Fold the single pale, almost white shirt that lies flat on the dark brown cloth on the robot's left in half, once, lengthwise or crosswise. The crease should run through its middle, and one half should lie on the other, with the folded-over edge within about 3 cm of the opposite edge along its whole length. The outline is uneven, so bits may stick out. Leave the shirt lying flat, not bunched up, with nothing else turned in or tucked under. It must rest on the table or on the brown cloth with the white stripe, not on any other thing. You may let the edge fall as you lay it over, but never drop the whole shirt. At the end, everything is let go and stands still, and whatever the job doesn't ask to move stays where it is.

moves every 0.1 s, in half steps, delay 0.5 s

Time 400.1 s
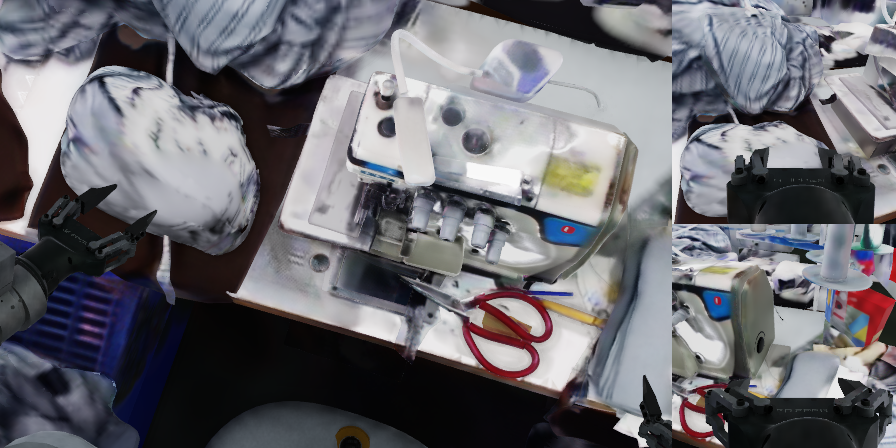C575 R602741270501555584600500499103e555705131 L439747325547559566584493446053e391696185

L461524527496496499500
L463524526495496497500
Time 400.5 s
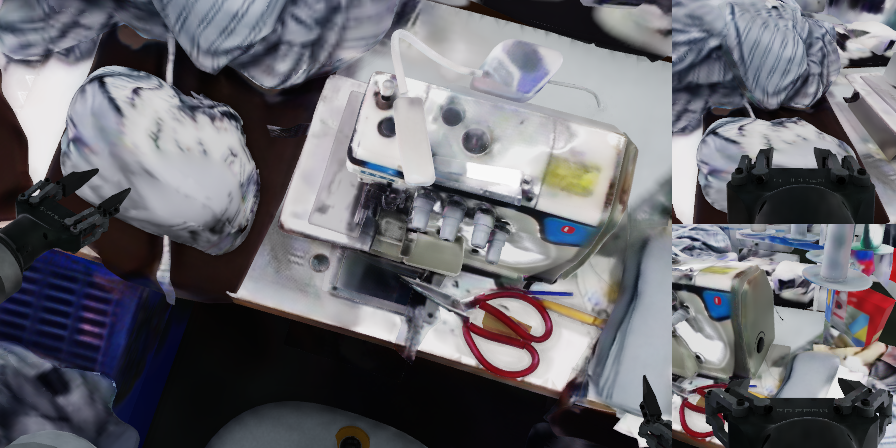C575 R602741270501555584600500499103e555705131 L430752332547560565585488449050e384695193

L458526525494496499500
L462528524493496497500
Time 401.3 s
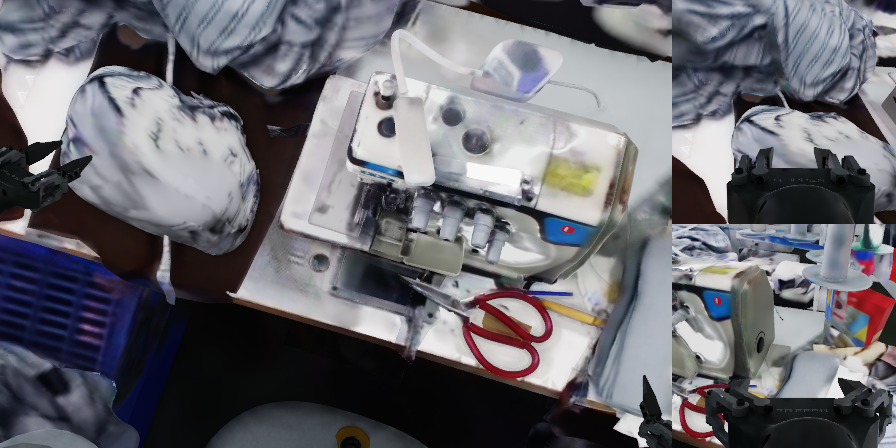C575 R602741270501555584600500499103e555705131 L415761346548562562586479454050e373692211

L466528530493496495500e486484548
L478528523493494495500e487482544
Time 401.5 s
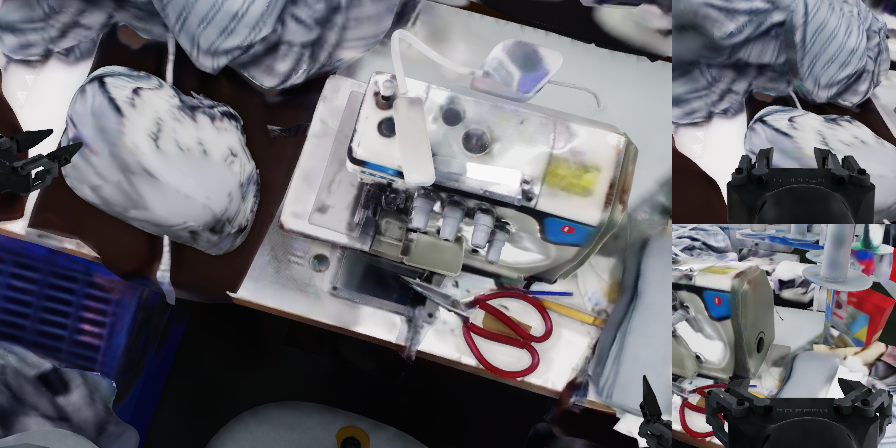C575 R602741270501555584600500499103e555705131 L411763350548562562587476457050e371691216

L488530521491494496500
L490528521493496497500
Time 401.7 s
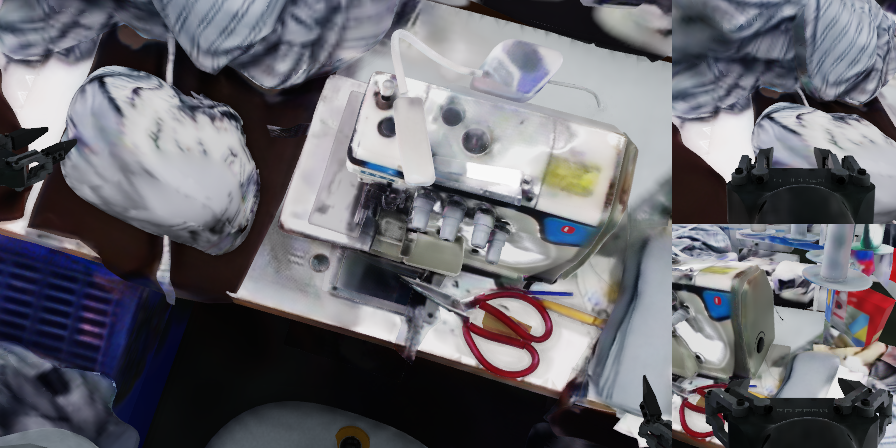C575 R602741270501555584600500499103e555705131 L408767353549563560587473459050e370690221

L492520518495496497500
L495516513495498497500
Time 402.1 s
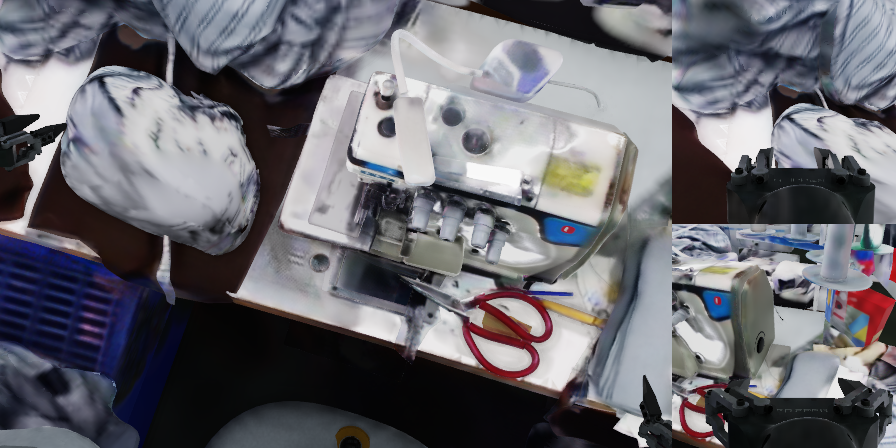C575 R602741270501555584600500499103e555705131 L404772358549564559587468463050e368688230

L493516506496498501500
L493514506
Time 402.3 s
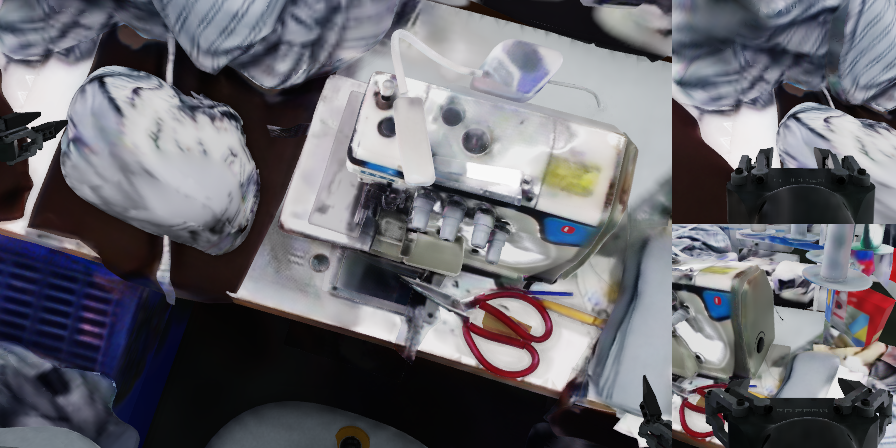C575 R602741270501555584600500499103e555705131 L404774361549565558587465465050e368689233

L496508511498498498500
L495506507
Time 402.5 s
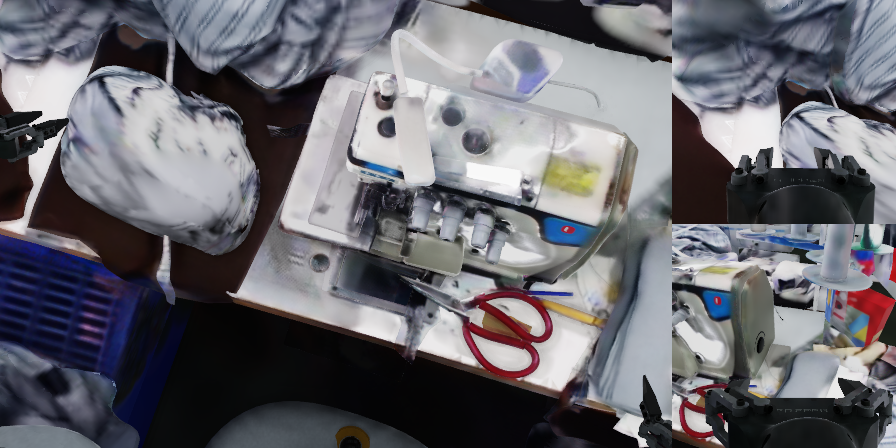C575 R602741270501555584600500499103e555705131 L404775362550564558586463466050e368688236

L498502502e496488511
Le496488509
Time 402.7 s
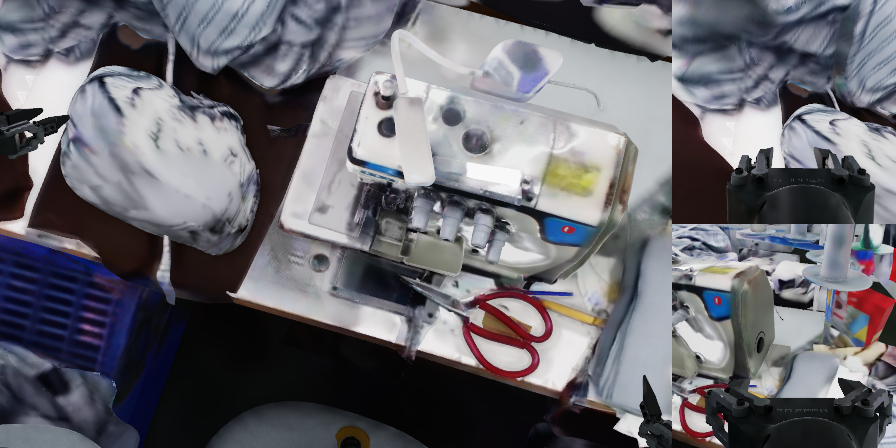C575 R602741270501555584600500499103e555705131 L403777362550565557587463467050e367687238

hold
hold
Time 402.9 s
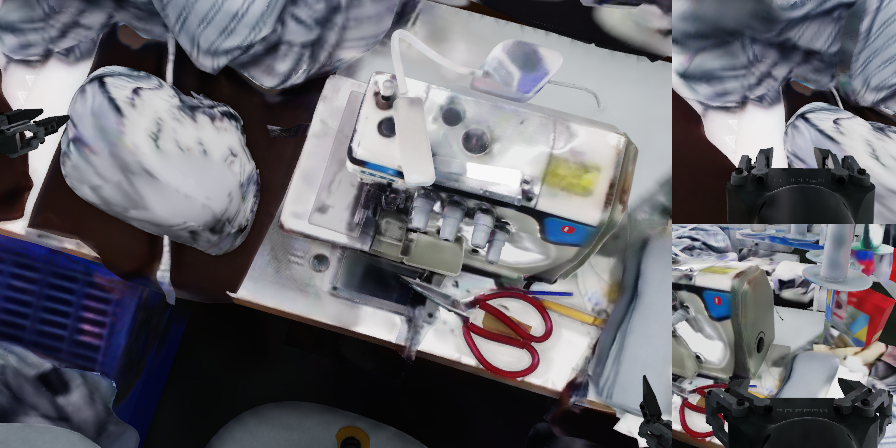C575 R602741270501555584600500499103e555705131 L403778363550565557587463467050e367687239

hold
hold
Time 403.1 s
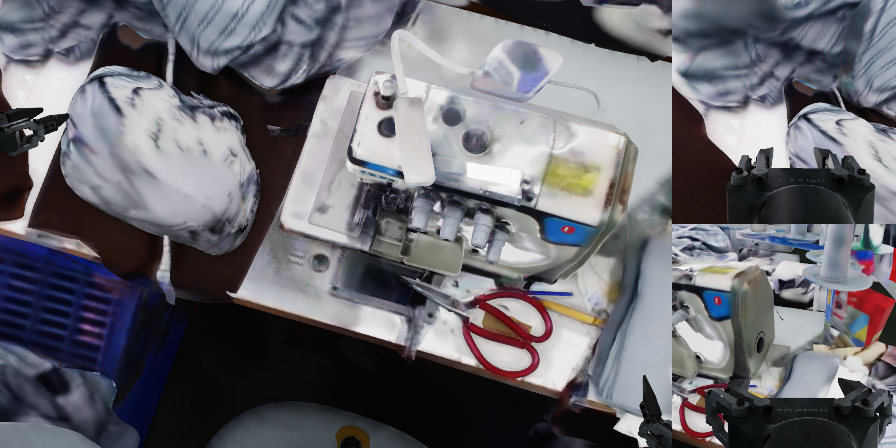C575 R602741270501555584600500499103e555705131 L403778364550565557587462468050e367687240

hold
L503504503
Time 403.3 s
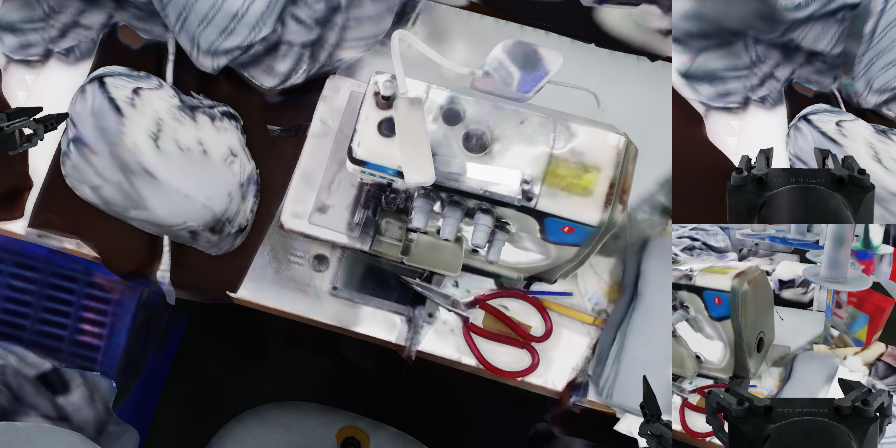C575 R602741270501555584600500499103e555705131 L403778364550565557587462468050e367686240

L505508505
L506508509
L504508507498500500500
L504508507e498492519
L502508508e498492519
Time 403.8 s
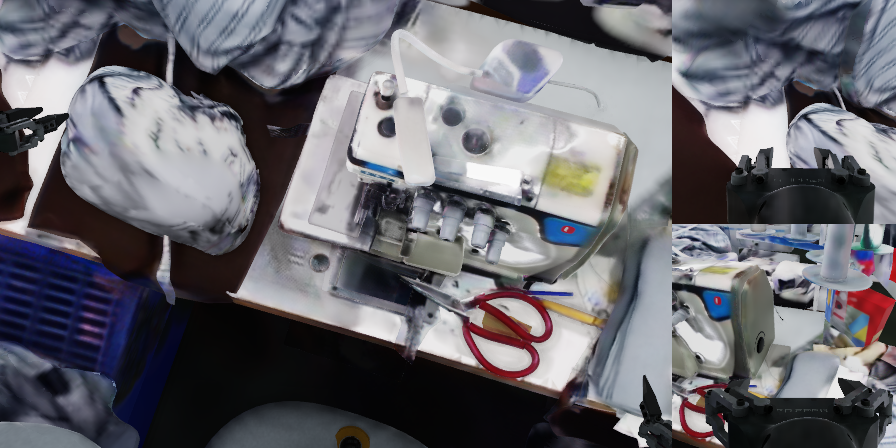C575 R602741270501555584600500499103e555705131 L403778364550566557587462468050e367686240

L502508508
L501508506
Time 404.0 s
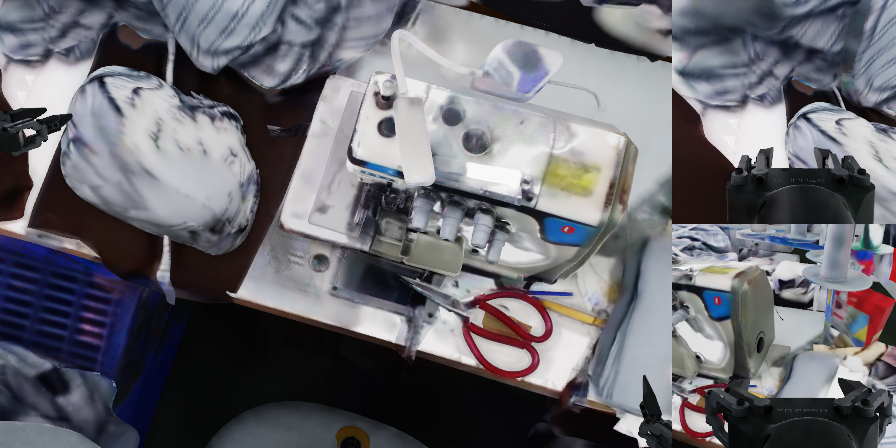C575 R602741270501555584600500499103e555705131 L404779364550566557587462468050e367687241

L501504506
L501506506
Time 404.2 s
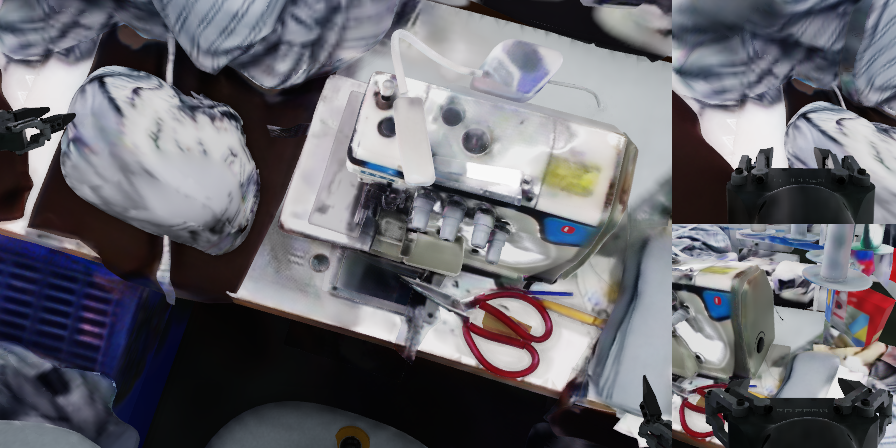C575 R602741270501555584600500499103e555705131 L405780365550566556587462468050e367687243

L501506506
L501506506
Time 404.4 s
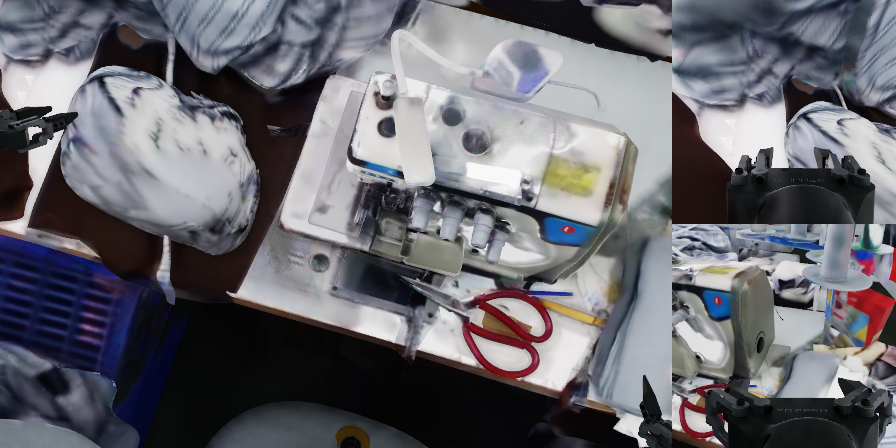C575 R602741270501555584600500499103e555705131 L405781365550566556587462468050e367686244

L501506506
L501506506e501496512
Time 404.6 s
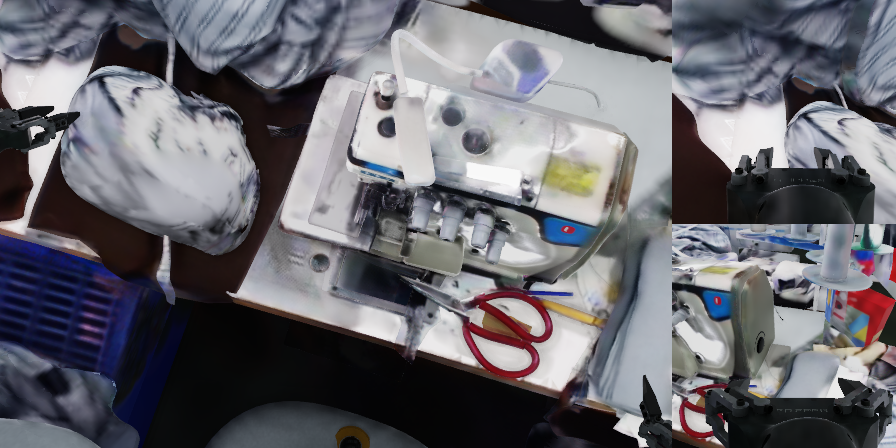C575 R602741270501555584600500499103e555705131 L405782366550566556587462468050e368687244

L501508506e499496513
L501508504
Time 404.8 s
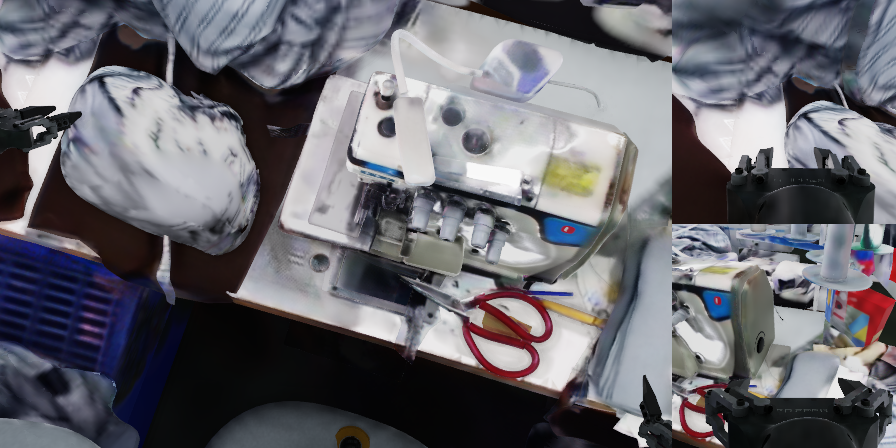C575 R602741270501555584600500499103e555705131 L406782366550566556587462468050e368687245

L500500500
L500500500
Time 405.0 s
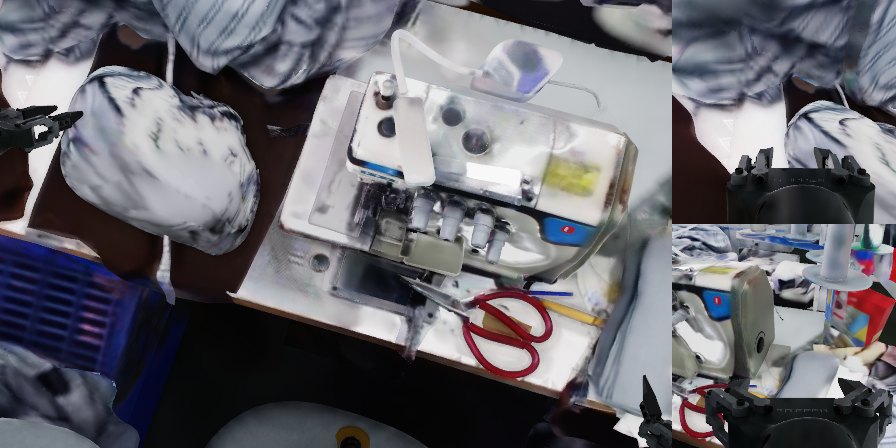C575 R602741270501555584600500499103e555705131 L406783367550566556587462468050e368688245

hold
hold
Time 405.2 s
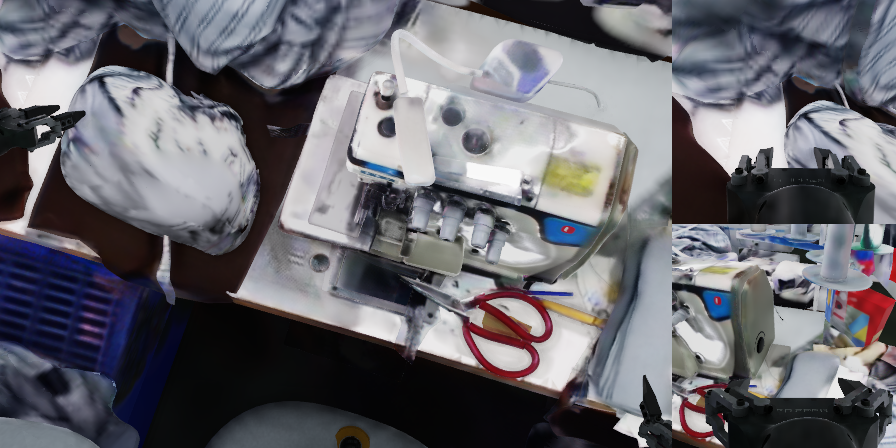C575 R602741270501555584600500499103e555705131 L407784367550566556587462468050e368688246

hold
hold
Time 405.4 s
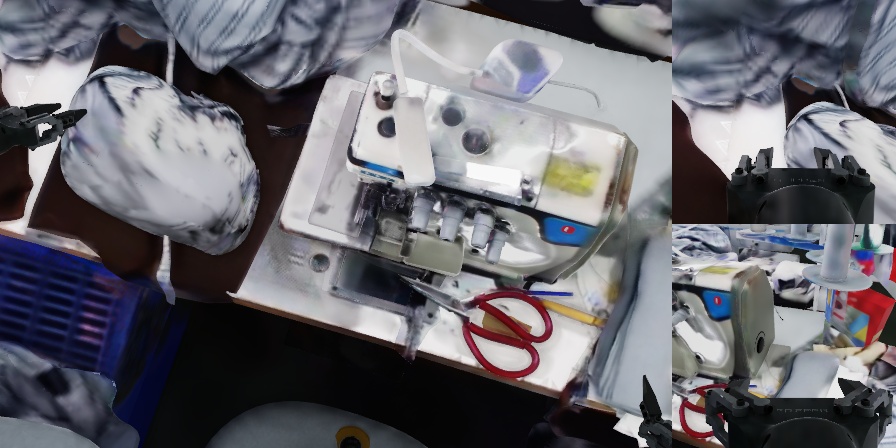C575 R602741270501555584600500499103e555705131 L407784368550566556587462468050e368687247

L500496500500500500478
L498492500500500500478
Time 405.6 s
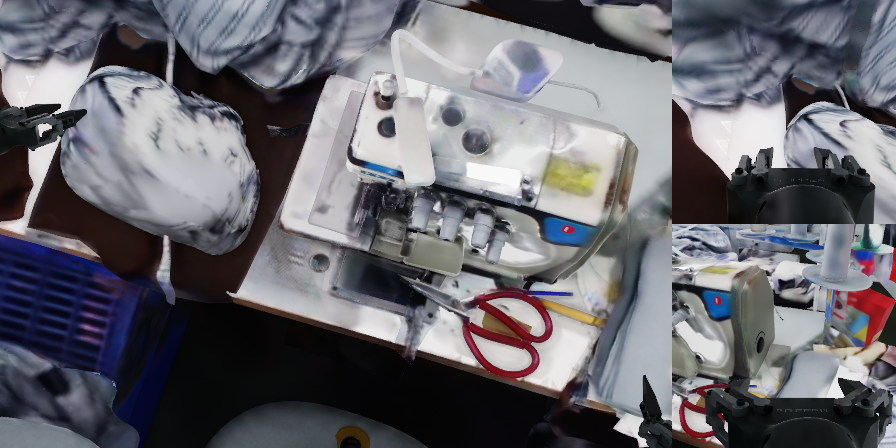C575 R602741270501555584600500499103e555705131 L407784368550566556587462468050e368687246

L496494501500500500460
L492500500500500502467
L494502499500500500479
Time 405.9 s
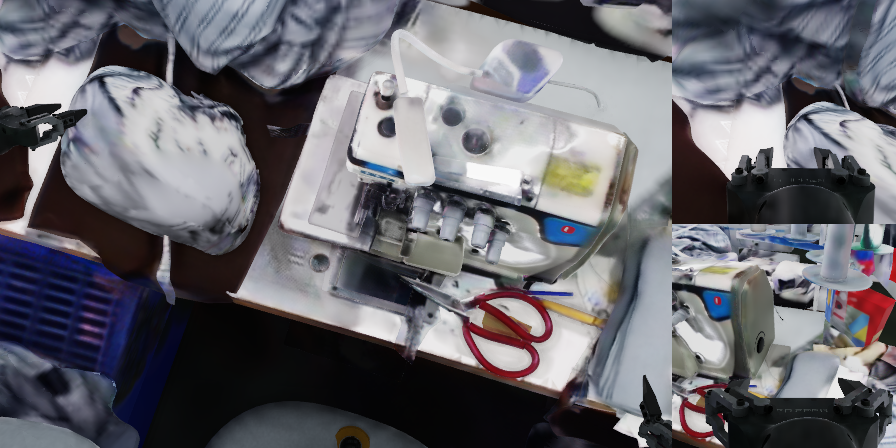C575 R602741270501555584600500499103e555705131 L407784368550566556587462468050e368687247

L498498500500500500491
L498498500500500500491
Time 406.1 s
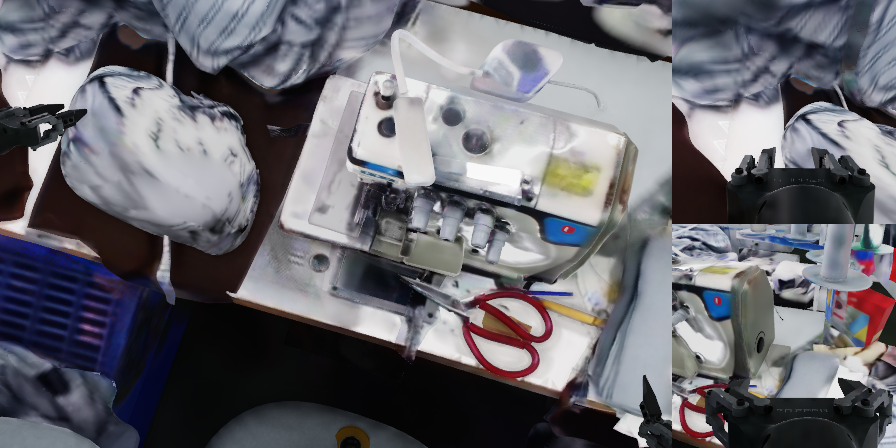C575 R602741270501555584600500499103e555705131 L408783367551565556586461467033e368687247

L498498500500500500491
hold
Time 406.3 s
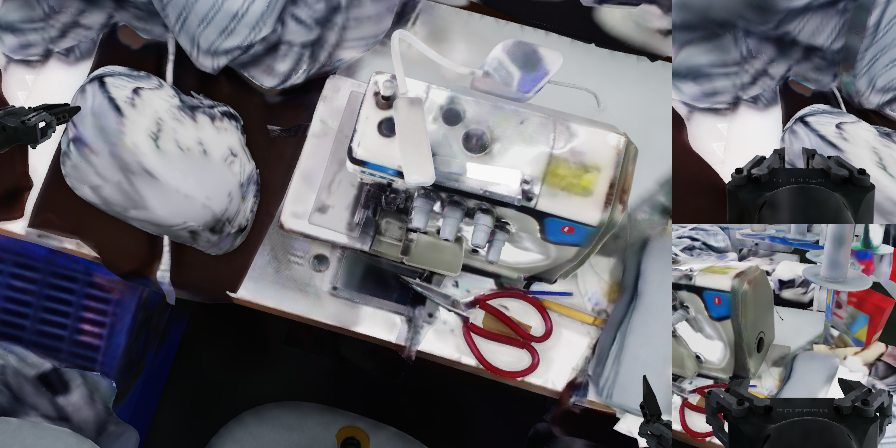C575 R602741270501555584600500499103e555705131 L407783367550566556587462468009e368687247

hold
hold
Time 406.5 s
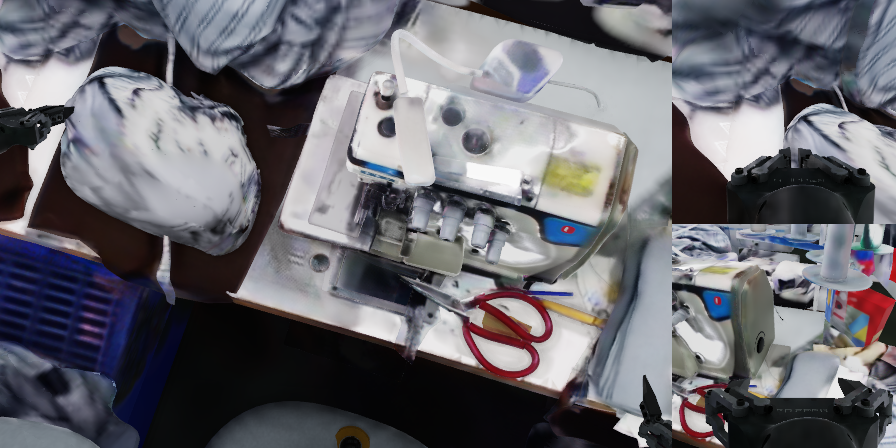C575 R602741270501555584600500499103e555705131 L407783367550566556586462467009e368687247

hold
L500500500500500500540
L500500500500500500540
L500500500500500500534
L500500500500500500514
hold
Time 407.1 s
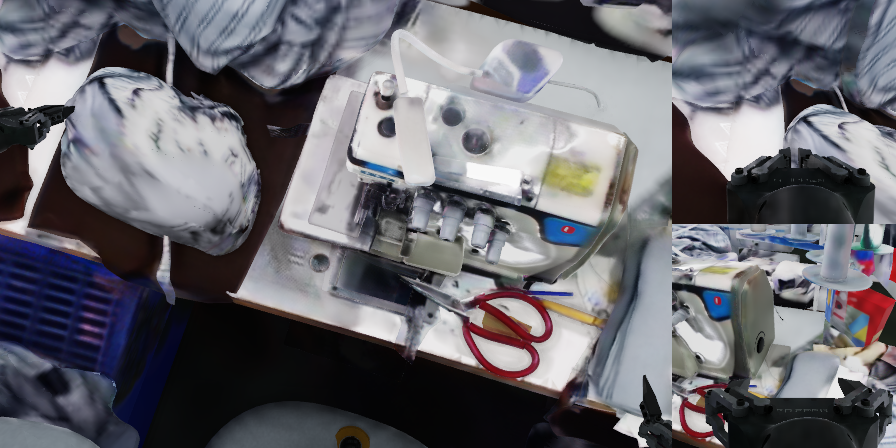C575 R602741270501555584600500499103e555705131 L407782367550566556586462467009e368687247

hold
hold
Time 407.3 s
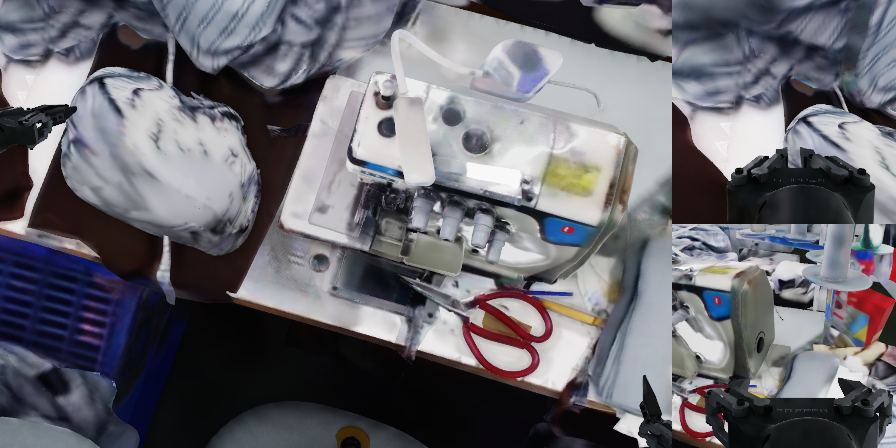C575 R602741270501555584600500499103e555705131 L407782367550566556586462467035e368687247

hold
hold
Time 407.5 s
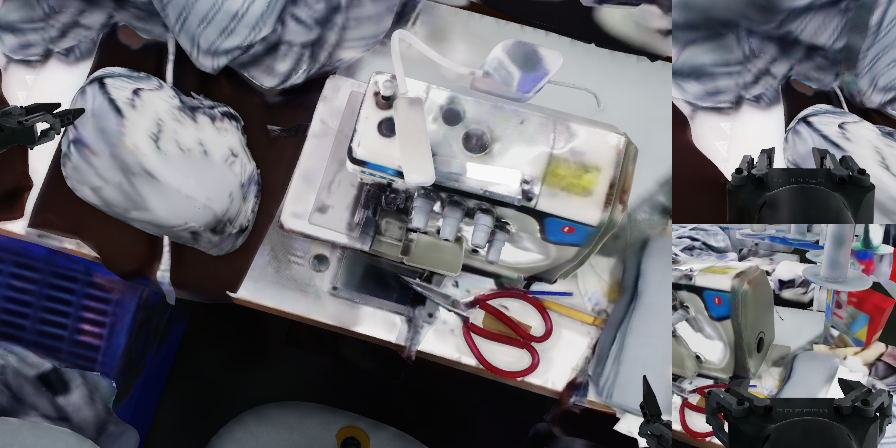C575 R602741270501555584600500499103e555705131 L407782367550566556586462467048e368687247

hold
hold
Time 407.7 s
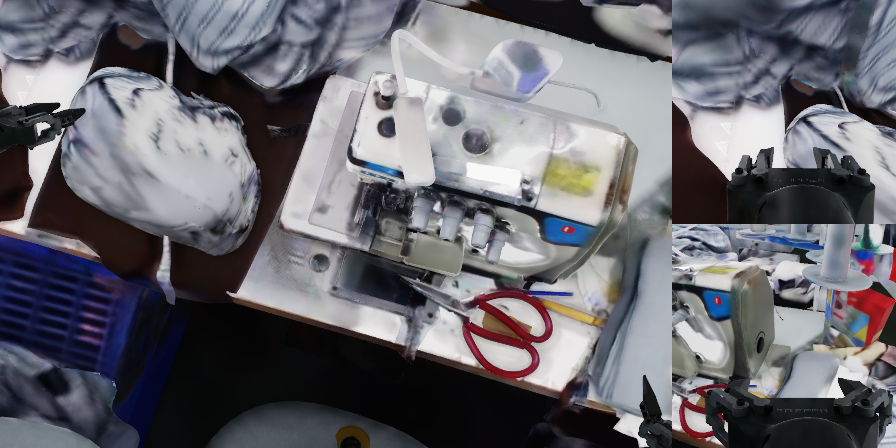C575 R602741270501555584600500499103e555705131 L407782367550566556586462467049e368687247

hold
L500500502500500500479
L498498502500500500479
L498498500500500500460
L498500500500500500468
L500500500500500500480
L500500500500500500491
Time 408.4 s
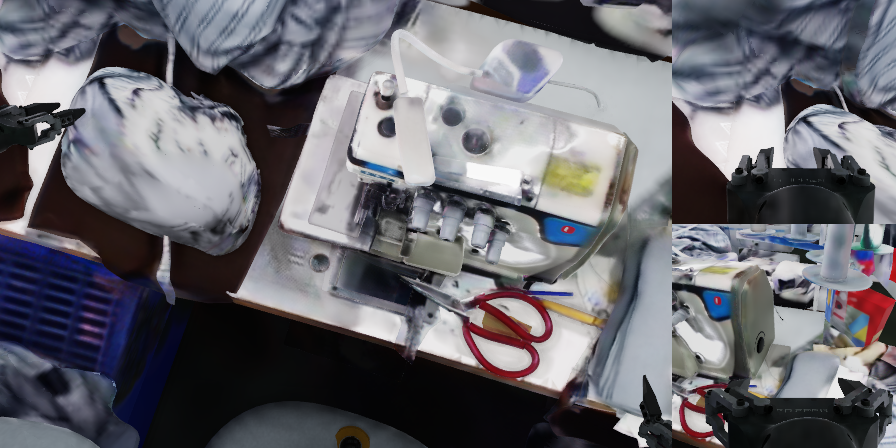C575 R602741270501555584600500499103e555705131 L407782367550566556586462467043e368687247

L500500500500500500491
L500500500500500500491
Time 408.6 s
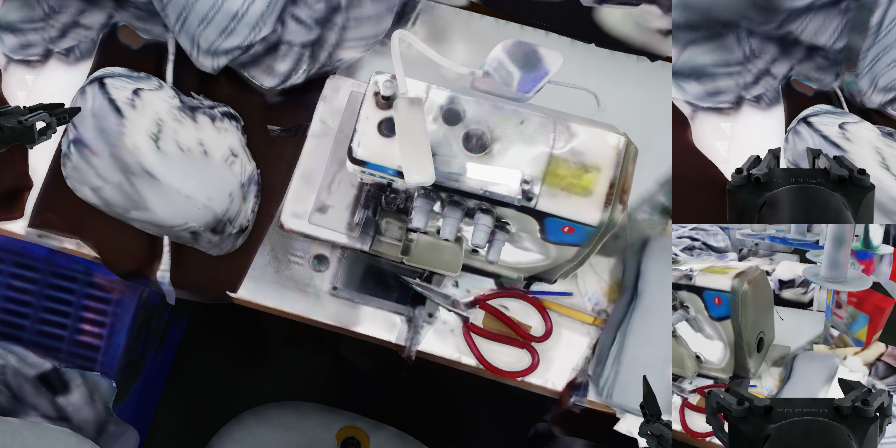C575 R602741270501555584600500499103e555705131 L407782368550566556586462467025e368686247

hold
hold
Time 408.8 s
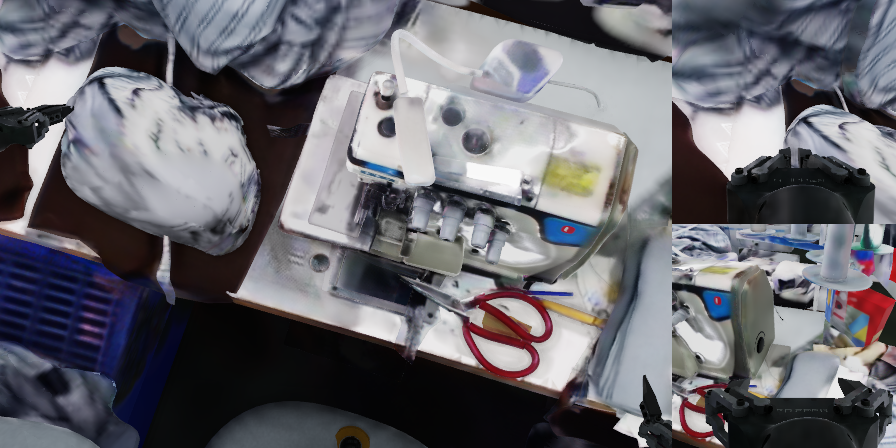C575 R602741270501555584600500499103e555705131 L407782368550566556586462467009e368686247

hold
hold
L500500500500500500540
L500500500500500500540
L500500500500500500534
L500500500500500500514
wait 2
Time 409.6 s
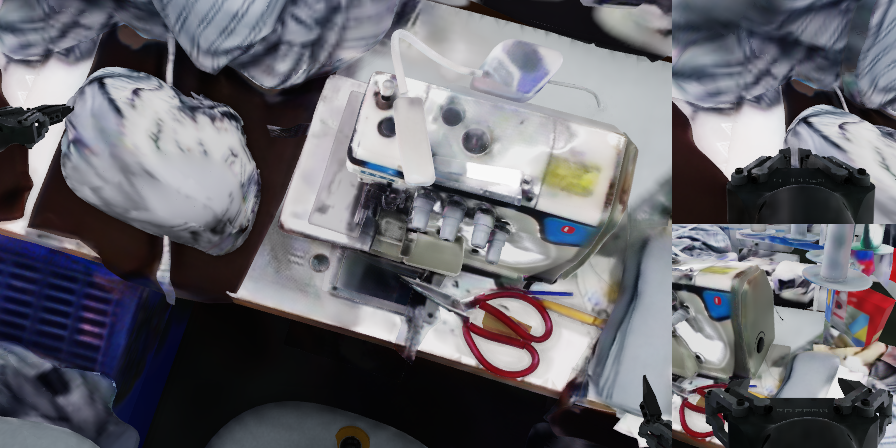C575 R602741270501555584600500499103e555705131 L407782368550566556586462467015e368686247

hold
hold
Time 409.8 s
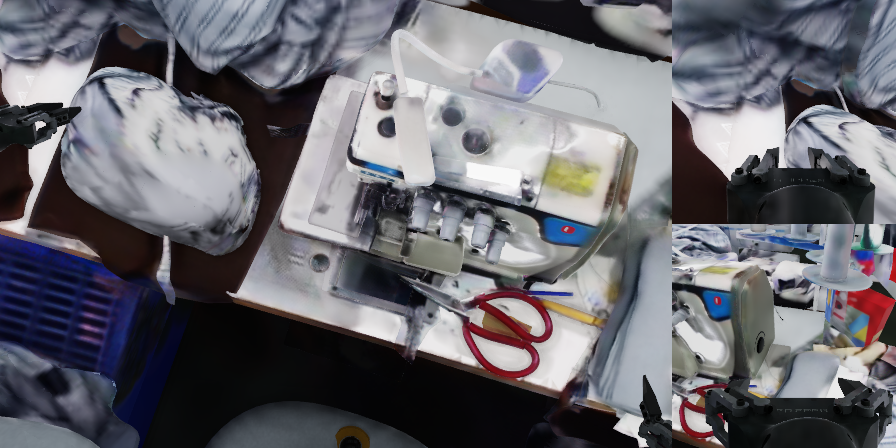C575 R602741270501555584600500499103e555705131 L407782368550566556586462467046e368686247

hold
hold
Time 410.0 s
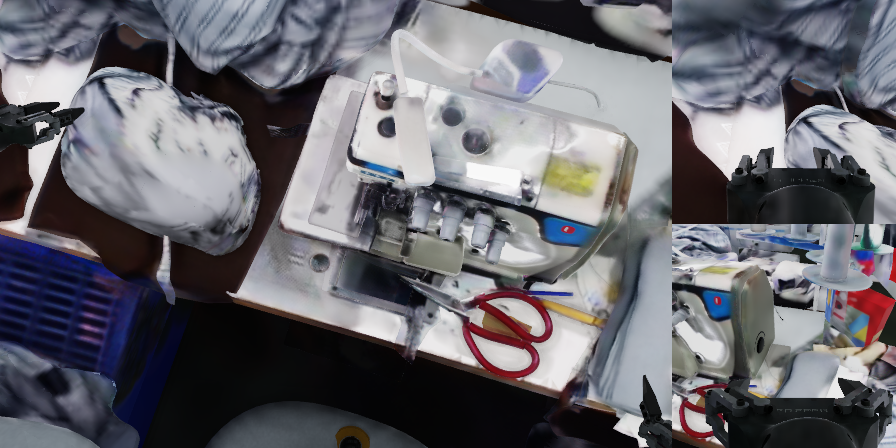C575 R602741270501555584600500499103e555705131 L407782368550566556586462467048e368686247

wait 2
L498500500500500500479
L495498503500500500479
L497498503500500500460
L498500502500500500468
L500500500500500500481
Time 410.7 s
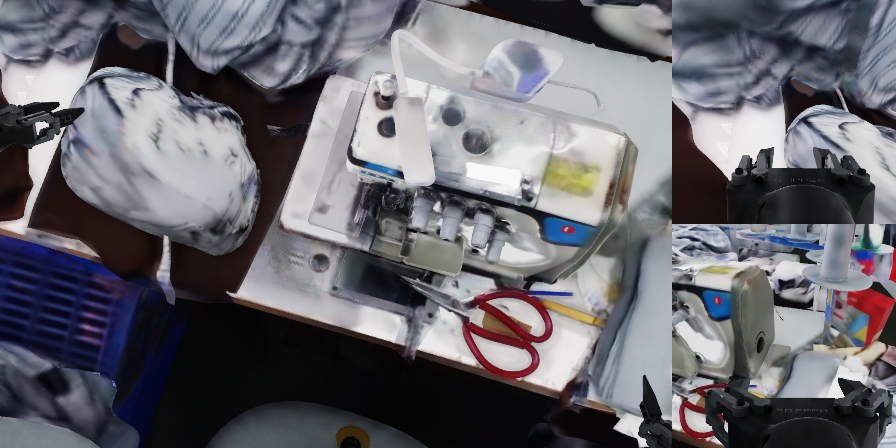C575 R602741270501555584600500499103e555705131 L407782368550566556586462467048e368686247

L500500500500500500491
L500500500500500500491
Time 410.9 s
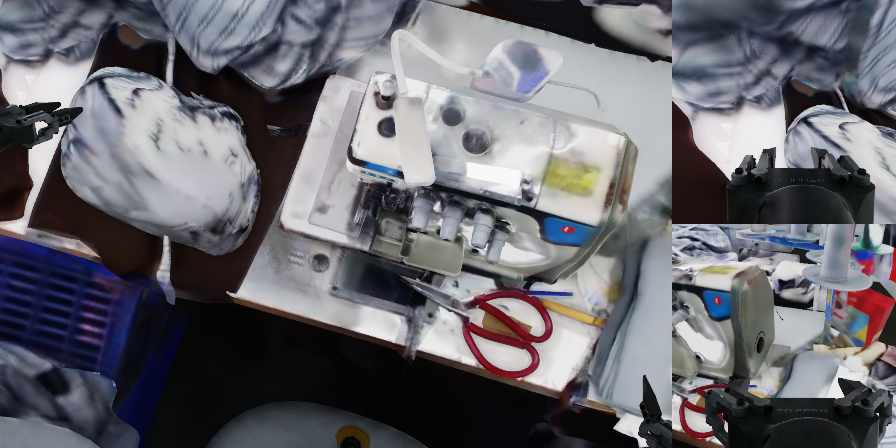C575 R602741270501555584600500499103e555705131 L406782368550566556586462467031e368686247

L500500500500500500491
hold
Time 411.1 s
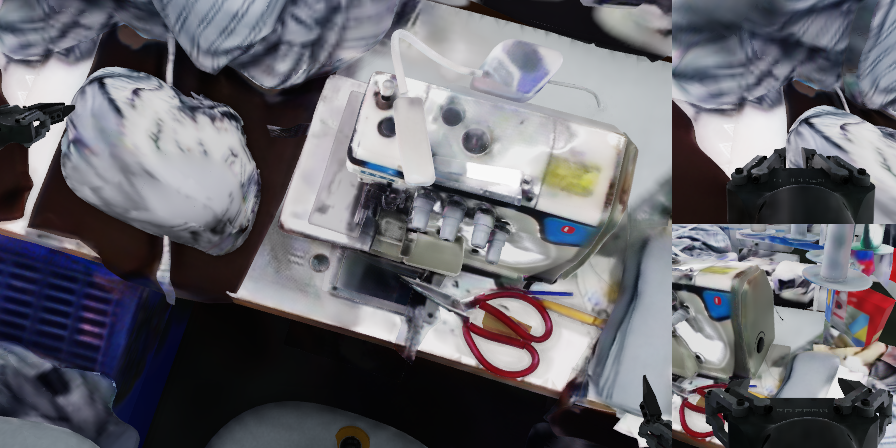C575 R602741270501555584600500499103e555705131 L406782368550566556586462467014e368686247

hold
hold
